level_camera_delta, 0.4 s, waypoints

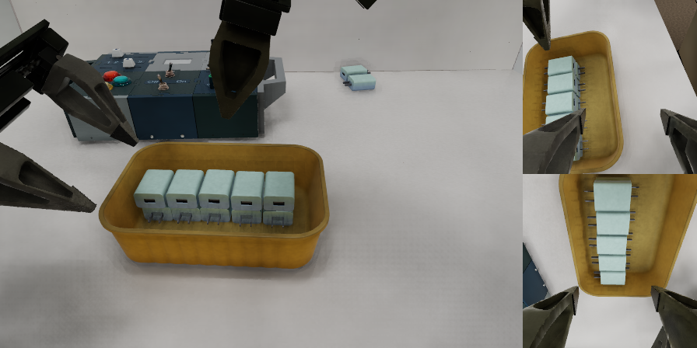R -30 139 332, -28 96 3, -6 1 -100, 67. L -129 167 232, 72 69 -4, -19 14 -97, 68. Camera 310, -1 60 80, 100 2 0

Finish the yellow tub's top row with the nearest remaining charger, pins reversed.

R500498500500500500501 L500500502499498500501
